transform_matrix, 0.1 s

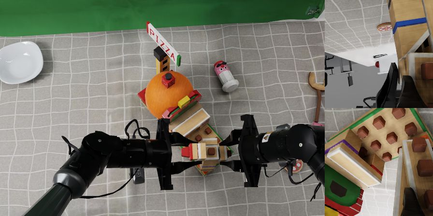R 305 -114 131, 18 48 -86, -98 6 -17, 34. L 306 -41 145, 6 -88 -47, 98 -3 17, 31. Camera 94 41 929, 38 -3 -92, -7 -100 0
right matrix: 0.027 -0.984 0.177 0.305 -0.876 0.062 0.479 -0.114 -0.482 -0.168 -0.860 0.131; gripper: 0.034
left matrix: 0.165 0.984 0.059 0.306 0.475 -0.027 -0.879 -0.041 -0.864 0.174 -0.472 0.145; gripper: 0.031

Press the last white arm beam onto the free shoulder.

right matrix: 0.033 -0.984 0.174 0.305 -0.876 0.055 0.480 -0.114 -0.482 -0.168 -0.860 0.130; gripper: 0.043
left matrix: 0.164 0.984 0.063 0.306 0.477 -0.024 -0.879 -0.040 -0.864 0.174 -0.473 0.145; gripper: 0.018
